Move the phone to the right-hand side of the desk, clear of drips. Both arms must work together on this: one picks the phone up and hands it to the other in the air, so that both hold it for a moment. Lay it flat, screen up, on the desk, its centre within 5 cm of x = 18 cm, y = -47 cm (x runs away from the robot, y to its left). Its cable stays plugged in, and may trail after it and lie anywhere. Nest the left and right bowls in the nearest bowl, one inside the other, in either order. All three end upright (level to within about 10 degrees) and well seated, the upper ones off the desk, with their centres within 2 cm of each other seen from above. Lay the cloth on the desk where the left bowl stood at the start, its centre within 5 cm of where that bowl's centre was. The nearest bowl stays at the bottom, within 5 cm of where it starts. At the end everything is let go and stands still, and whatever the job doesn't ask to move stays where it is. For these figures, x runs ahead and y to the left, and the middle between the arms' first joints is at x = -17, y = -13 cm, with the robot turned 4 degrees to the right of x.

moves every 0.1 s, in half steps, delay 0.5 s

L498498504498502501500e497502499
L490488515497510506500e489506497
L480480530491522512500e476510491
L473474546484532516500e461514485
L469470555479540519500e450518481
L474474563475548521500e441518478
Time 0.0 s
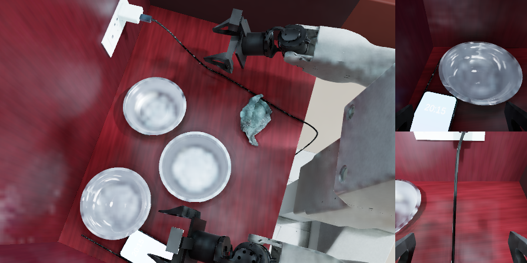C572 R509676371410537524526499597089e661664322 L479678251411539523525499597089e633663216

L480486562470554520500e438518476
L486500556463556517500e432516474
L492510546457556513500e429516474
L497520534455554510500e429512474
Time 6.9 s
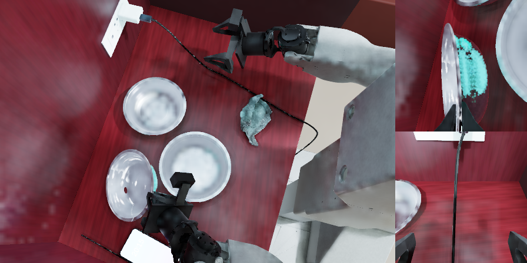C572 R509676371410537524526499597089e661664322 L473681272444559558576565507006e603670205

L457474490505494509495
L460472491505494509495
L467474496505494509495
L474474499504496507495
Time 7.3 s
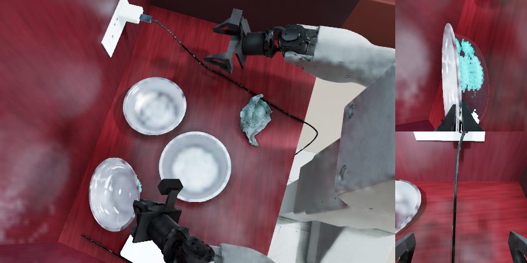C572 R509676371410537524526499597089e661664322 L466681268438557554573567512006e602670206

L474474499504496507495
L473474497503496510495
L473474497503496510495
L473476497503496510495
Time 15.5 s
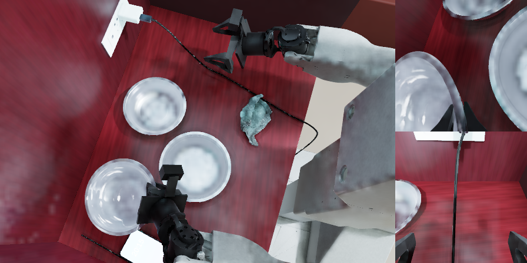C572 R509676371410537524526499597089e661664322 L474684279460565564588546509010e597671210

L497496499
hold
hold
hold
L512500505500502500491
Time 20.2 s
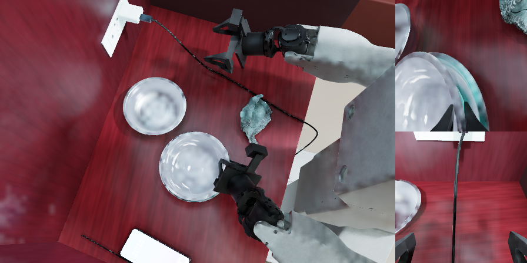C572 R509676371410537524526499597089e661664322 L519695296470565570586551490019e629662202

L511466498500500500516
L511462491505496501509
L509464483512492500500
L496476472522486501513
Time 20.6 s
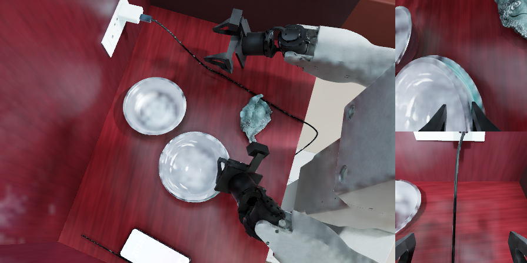C572 R509676371410537524526499597089e661664322 L519692296471565570586550489033e629662202

L484484468527482503513
L478492466531478501508
L478496466531478501500
L476498466531478501500
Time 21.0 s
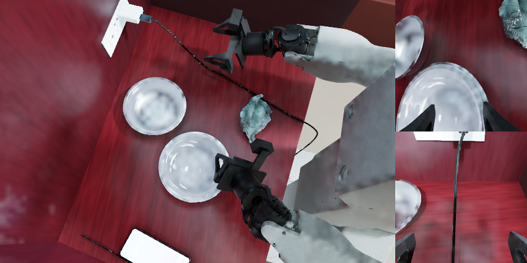C572 R509676371410537524526499597089e661664322 L520685295468562572585552494047e632661202

L475498464531480501500
L469500458528476496500
L463504452523472491500
L457506449521470488500
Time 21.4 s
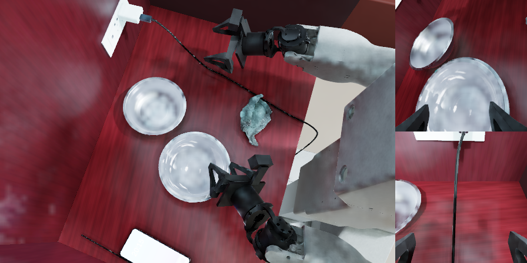C572 R509676371410537524526499597089e661664322 L515680289455544578582554517059e639658204

L455508445519470485500
L470508464510480490500e497504506
L467504466510480490500e491506501
L462504457514478488500
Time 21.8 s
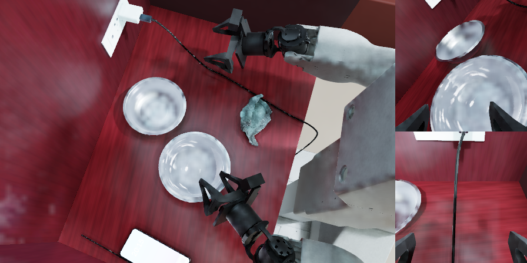C572 R509676371410537524526499597089e661664322 L508679280443529577578548540059e644656209

L466506462508482491500
L467504466508480491500
L465508463513476486500e487508505
L458516451510470478500e479512500
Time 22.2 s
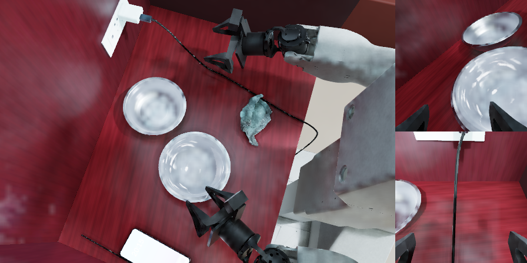C572 R509676371410537524526499597089e661664322 L501680272433526569573536558059e645657215

L460520451504474475500
L461520456503474473500
L462518462503474473500
L466518469505476472500e463520503
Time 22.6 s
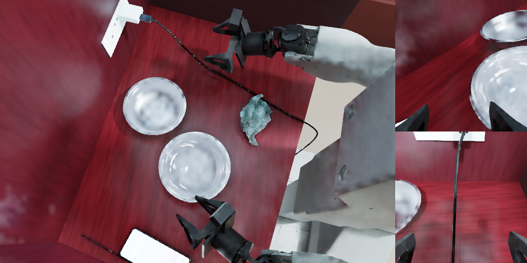C572 R509676371410537524526499597089e661664322 L494681263424527559564525572059e643658217

L468516472502478476500e461518488
L477512476499488482500
L480510481499490487500
L484510484502490487500
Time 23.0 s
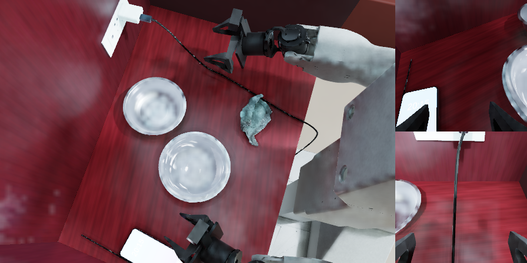C572 R509676371410537524526499597089e661664322 L487686254421542545554513583059e638661219

L485510486502490487500e476510495
L486508487501492490500e479508487
L489508488499494491500
L492506493501496495500
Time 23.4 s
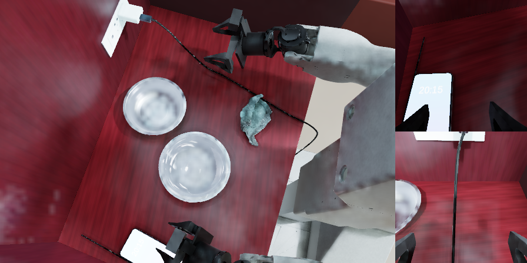C572 R509676371410537524526499597089e661664322 L482689249423553535545506589059e633664220

L493504495501496495500
L492506491500494493500e485504495
L491506489500494493500e485506490
L493504495
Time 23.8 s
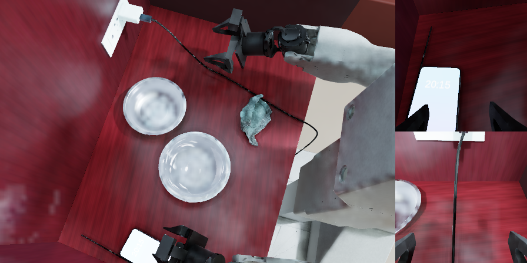C572 R509676371410537524526499597089e661664322 L480691246425558531539502592059e629665220

L496502498
hold
hold
R493498492503496501500e498502504
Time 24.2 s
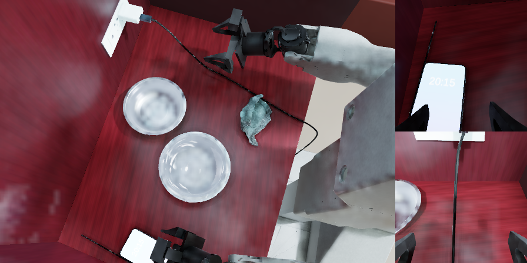C572 R509676371410537524526499597089e661664322 L479691244426561528535500594059e628666220

R471490470508482502500e488506516
R445480437517464506500e476514535
R427472410526450508500e462520554
R426476392532438507500e454520568
R434488381539430503500e445520578
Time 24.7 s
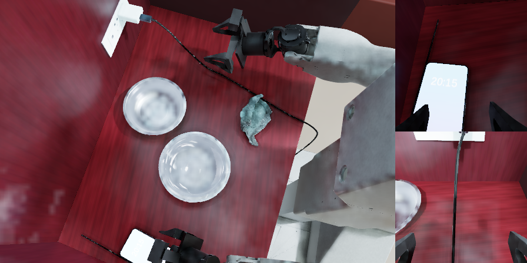C572 R509676371410537524526499597089e660664324 L478692244426561528535500594059e627666220

R450506381545426497500e441518582
R468524392549426493500e440514583
R487540413551432489500e441508582
R500550440549440485500e447504577
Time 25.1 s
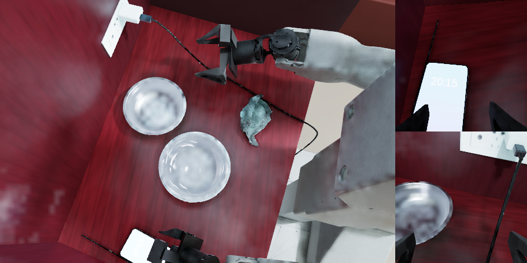C572 R498673352405532498493484598089e655666331 L478692244426561528535500594059e627666220

R509550463542450485500e455500565
R508540486535464489500e464498550
R506526499522480494500e480498533
R501510502510492497500e493498516
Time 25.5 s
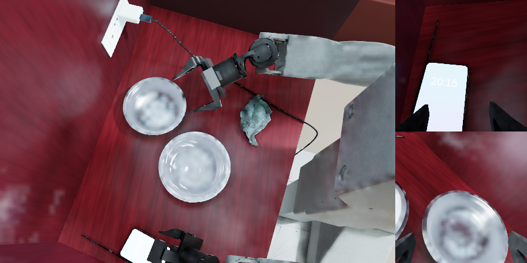C572 R492678328418544463445458572089e645669345 L478692244426561528535500594059e626666219

R501504502
hold
hold
hold
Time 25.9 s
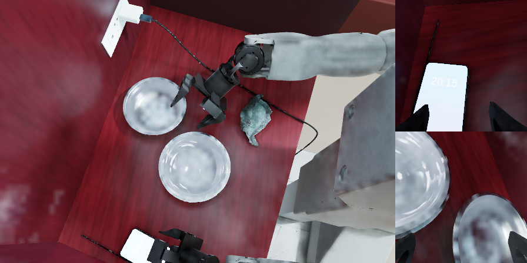C572 R494686322434560455425449543089e638669354 L478692244426561528535500594059e626666219

R498508501500500500460
R495512503500500500460
R488524503500500500464
R482530501501500502485
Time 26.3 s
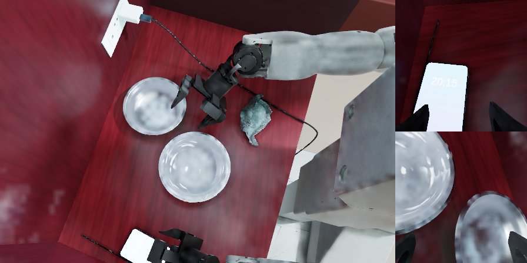C572 R494686322435561455424450542089e637669355 L478692244426561528535500594059e626666219

R476538502
R476540502
R476538502
R478534501
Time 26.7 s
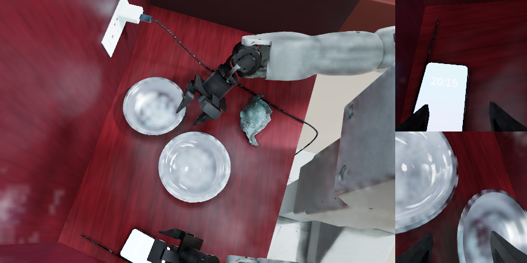C572 R494689323435562455424450542041e636669355 L478692244426561528535500594059e626666219

R483524498
R487516498
R492504498498500501461
R494498497499500503461
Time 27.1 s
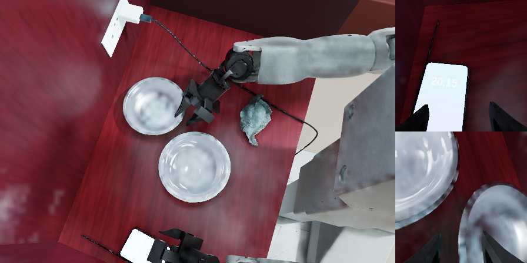C572 R490698324435562456424450541039e634670355 L478692244426561528535500594059e626666219

R497496495498500501475
R500500496500500500488
R500500496500500500488
R500500496500500500488
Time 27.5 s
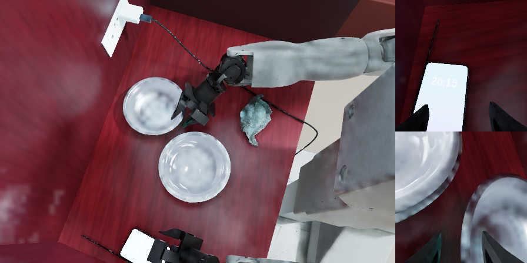C572 R488702324435562456424450541025e632670354 L478692244426561528535500594059e626666219

R503488494
R504478491
R506450487
R507424484
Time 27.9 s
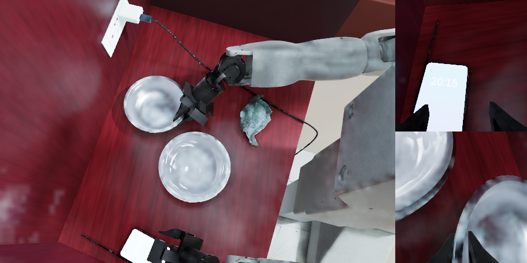C572 R487701324434561456425449541013e631670354 L478692244426561528535500594059e626666219

R507408484
R507408484
R504432491
R500452496
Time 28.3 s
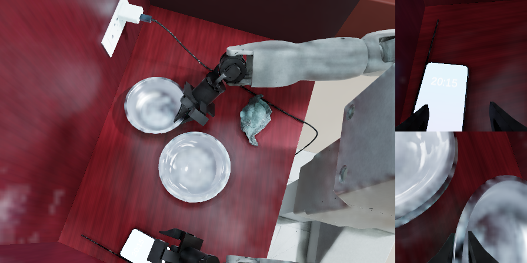C572 R488698323436562456423451541013e631670354 L478692244426561528535500594059e626666219

R498476504
R499488505
R497492506
R496494505
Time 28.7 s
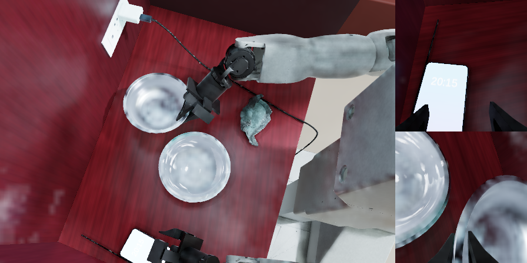C572 R491683318435562455424450542013e632670354 L478692244426561528535500594059e626666219

R498494504
R498494504
R498494504
R497496502
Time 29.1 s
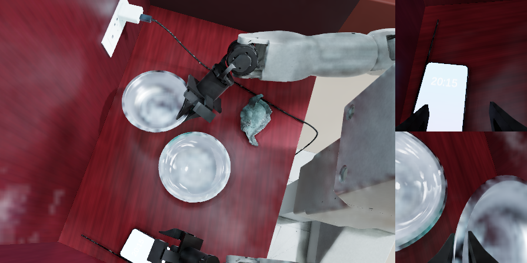C572 R491681318435562455424450541013e631670354 L478692244426561528535500594059e626666219

R497498502
hold
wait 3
R511500487499496498490
R522500474500492496490
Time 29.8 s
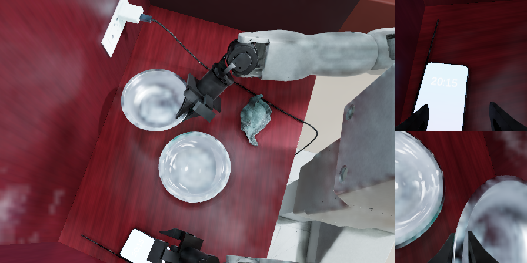C572 R490680319435561456424449541012e631670355 L478692244426561528535500594059e626666219

R539502455500486493490
R548502443499482491490
R549502444499482491490
R549502444501484490490
R550502443501484490490
R550500439499482491490
R534500462499488494490
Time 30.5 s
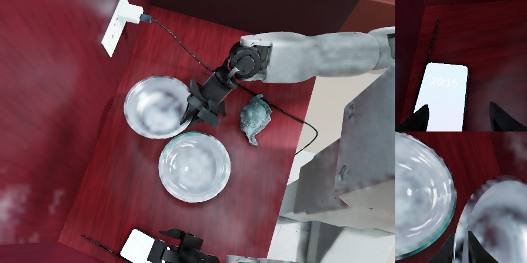C572 R496680311441563451420452535012e632670355 L478692244426561528535500594059e626666219

R533506465501490495490
R540512456500488493490
R549514444499484491490
R538524457499488494490
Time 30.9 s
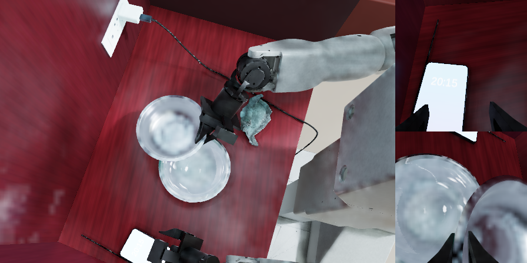C572 R505680300451567444413457525012e634670356 L478692244426561528535500594059e626666219

R522532474501494497490
R515536482
R514532485
R516524484498498497490
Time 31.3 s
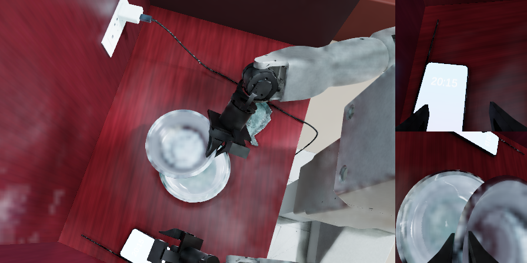C572 R512682291459570441410461517012e635669356 L478692244426561528535500594059e626666219

R510514490
R507512492
R504512491
R506514490
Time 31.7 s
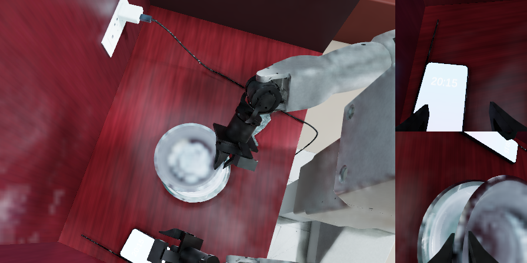C572 R515687288461570441409462515012e637669355 L478692244426561528535500594059e626666219

R507516489
R508516491
R507510492
R505504493
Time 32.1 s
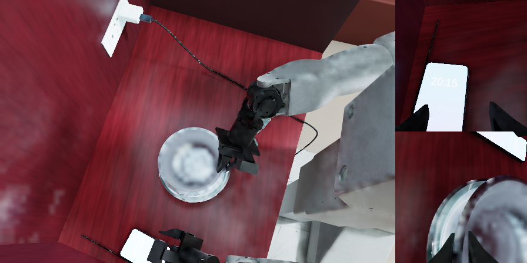C572 R516690287461571441409462515012e638669355 L478692244426561528535500594059e626666219

R503500494
R501500495
R501500495
hold
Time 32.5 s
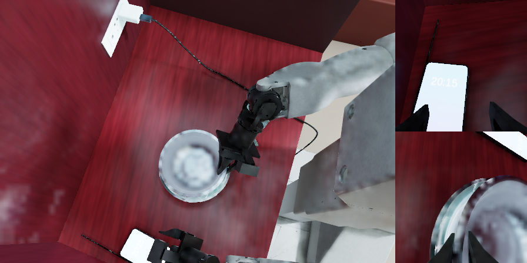C572 R517693286462571441408463515012e639669354 L478692244426561528535500594059e626666219

hold
hold
hold
R500498500500498500514
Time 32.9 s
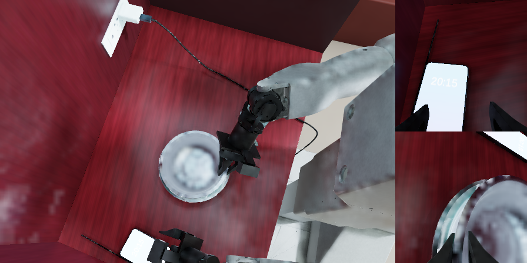C572 R517692286462570440408462515012e639669354 L478692244426561528535500594059e626666219

R500496500500498500506
R500492500
R501488502
R501486502500500500515
R499486503500502500515 Le498500485
R505476504502502499523 Le499498482
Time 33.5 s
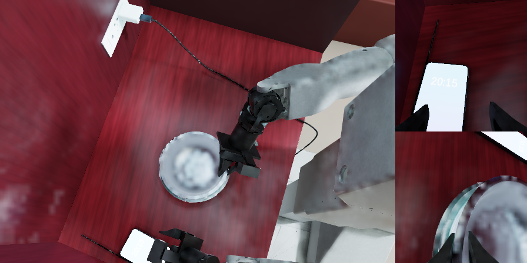C572 R517693285462570440408462514020e639669354 L478692244426561528535500594059e626666219

R511464503501502497516
R524456521494506497540
R535458540490512494540
R533482537493510492530
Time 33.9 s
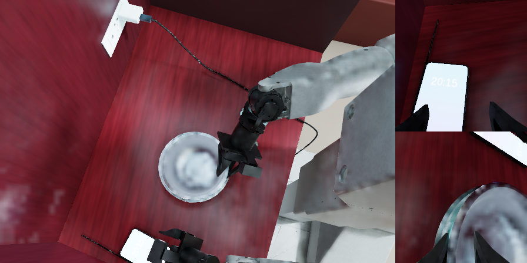C572 R518690285462570439409462514032e639669354 L478692244426561528535499594059e626666219

R538500538492510491511
R538502550484514488500
R538498566484518488500 Le498498485
R548508560486516487500 L502510499500498496485e495500484
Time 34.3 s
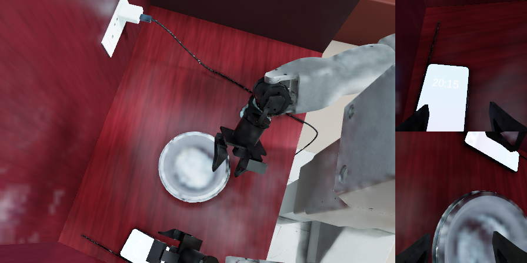C572 R519680289459567438409462520078e642668354 L478691244426561528536500593059e626666217

R546510556484518488500 L500518496498500492485
R544512560484518488500 L498522492496498493492
R546516559483518487500 L495530496497498490500
R546514559481518488500 L495540496496498489500
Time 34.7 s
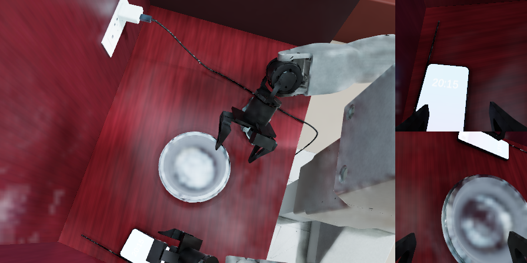C572 R525679299457564437410470531088e653665355 L478691244426561528535499594059e626666217

R542514557482516489500 L494544494496500489500
R539516547485514490500 L494534494497500495500
R531516538486512492500 L495524496
R525516532489510493500 L496518500
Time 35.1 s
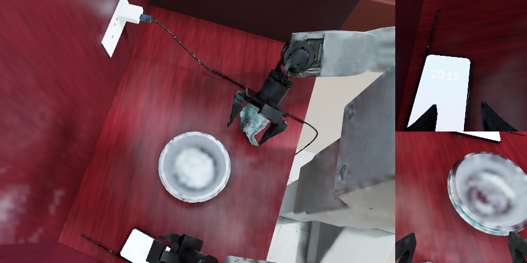C572 R533680311453560435413480545088e665660354 L479696243430566526534499594044e625666215

R522514526492508493500 L496514500
R518510520493506495500 L496510500499500498500
R512508514495506496500 L497510499
R511508512495504496500 L500510500
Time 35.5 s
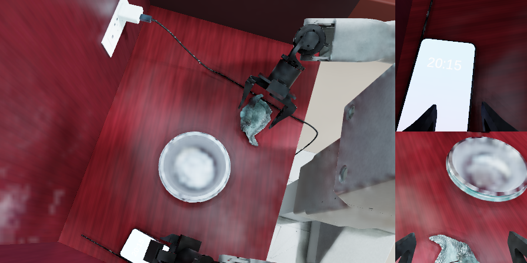C572 R539681321449555434418490556088e674655351 L479704242434570525534499594044e623667215

R510506510495504496500 L500512500
R509508516495504496500 L502514499
R510508513495504496500 L502516499
R510508513496504498500 L502518499
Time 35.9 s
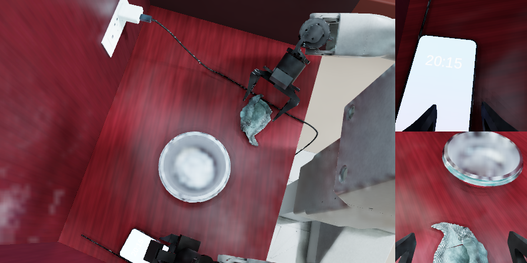C572 R542683326447554435420494560088e678653349 L478705242433570525534499594044e622667215

R508506507 L504518500
R507504500 L506518499
R504502500 L506518499
L506516499
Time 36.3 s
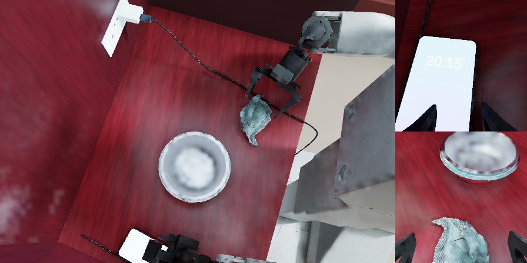C572 R542683329445553435422497563088e679652348 L477705243433569525534499594044e622667215

L508518498
L506518499
L506518499
L506516499
